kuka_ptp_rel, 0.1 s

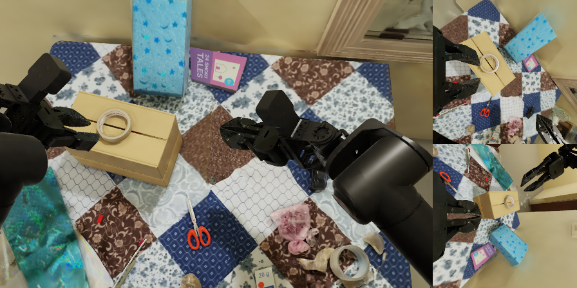R joints -28 -37 41 -113 -29 48 25, 468 -4 310, 34 71 -62, 90 -44 0, 0. L joints -13 36 -12 -120 -43 75 -90, 440 279 316, 30 -32 -90, -72 -69 0, 33. Camera 175 -10 1011, 35 3 -94, 9 -100 0

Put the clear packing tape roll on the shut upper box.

END
